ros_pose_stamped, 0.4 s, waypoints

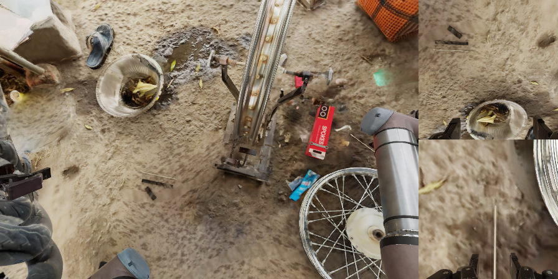R 667 -631 60, -1 0 -100, -80 60 1, 40. L 366 367 421, 47 3 -88, -2 100 2, 87. Camera 364 -80 845, 28 11 -95, 15 -99 -8
right_pose: {position: {x: 0.6666, y: -0.6310, z: 0.0595}, orientation: {x: 0.446, y: -0.895, z: -0.001, w: 0.004}}
right_gripper: {position: 0.0398}
left_pose: {position: {x: 0.3664, y: 0.3665, z: 0.4208}, orientation: {x: -0.008, y: 0.970, z: 0.012, w: 0.244}}
left_gripper: {position: 0.0870}

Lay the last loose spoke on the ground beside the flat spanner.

right_pose: {position: {x: 0.6668, y: -0.6290, z: 0.0350}, orientation: {x: 0.446, y: -0.895, z: 0.000, w: 0.000}}
right_gripper: {position: 0.0247}
